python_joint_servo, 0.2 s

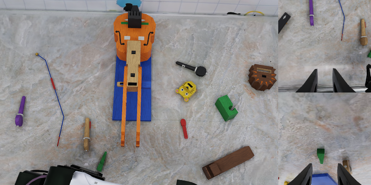R joints 78 134 115 -72 24 -86, 167 117 56, 41 -12 -90, 29 96 1, 32. L joints 6 71 79 -81 6 4, 235 312 227, 30 -8 -95, 2 -100 9, 18. Camera 1 8 841, 47 -2 -88, 1 -100 2
right.servo_j([1.356, 2.333, 2.005, -1.261, 0.421, -1.494])
right.gripper.move(0.032)
left.servo_j([0.100, 1.235, 1.379, -1.421, 0.107, 0.064])
left.gripper.move(0.018)

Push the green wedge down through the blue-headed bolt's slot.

right.servo_j([1.370, 2.330, 1.999, -1.288, 0.501, -1.466])
right.gripper.move(0.033)
left.servo_j([0.101, 1.208, 1.391, -1.439, 0.137, 0.064])
